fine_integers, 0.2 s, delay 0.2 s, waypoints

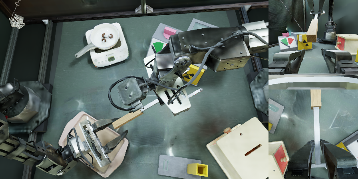R -50 -35 216, -6 11 -99, 92 38 -2, 10. L -103 87 116, 49 -87 9, -87 -49 -1, 39. Camera -222 9 732, 36 5 -93, -3 -100 -7
-5037,-3522,21561,-16840,-25124,-877,980,-10339,8746,11564,14874,-8837,16392,3859

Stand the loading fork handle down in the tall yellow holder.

-6773,-5002,27312,-18321,-21773,-1003,0,-10162,8934,11566,14895,-8902,16541,3876
